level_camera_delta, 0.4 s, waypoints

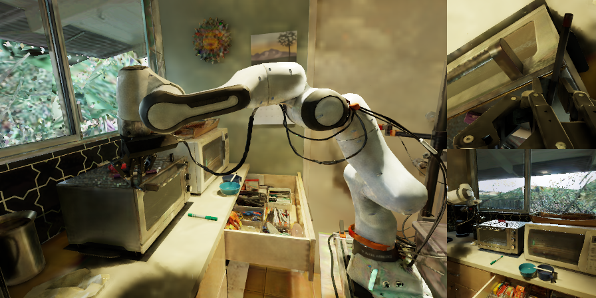R -290 246 664, -20 95 23, -72 2 -69, 25. Camera 517, -1 23 97, 100 4 0

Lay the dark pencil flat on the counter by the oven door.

R491503501500500503501
